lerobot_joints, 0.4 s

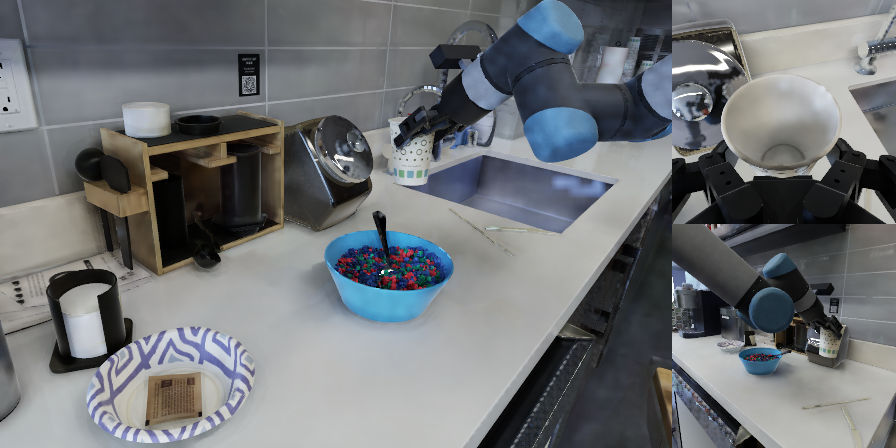R joints -228 -82 120 -175 -77 -12, 551 -321 172, 64 -36 -67, -49 -87 0, 76. Camera 347 470 356, 37 -84 -40, -90 -43 6
{"j1.pos": -227.7, "j2.pos": -82.0, "j3.pos": 120.5, "j4.pos": -174.9, "j5.pos": -76.6, "j6.pos": -12.4, "grip.pos": 89}

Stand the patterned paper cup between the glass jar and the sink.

{"j1.pos": -233.4, "j2.pos": -67.4, "j3.pos": 113.3, "j4.pos": -181.1, "j5.pos": -72.2, "j6.pos": -16.9, "grip.pos": 89}
